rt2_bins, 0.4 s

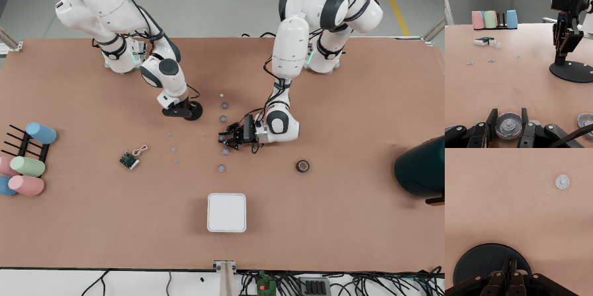R 303 -177 18, 0 0 -100, -5 -100 0, 5. L 430 2 14, -4 -94 -34, -100 5 0, 35. Camera 855 22 1061, -33 -1 -94, -1 100 -1

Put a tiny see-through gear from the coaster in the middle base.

0 137 137 160 128 128 128 255 128 128 128 128 128 128 254
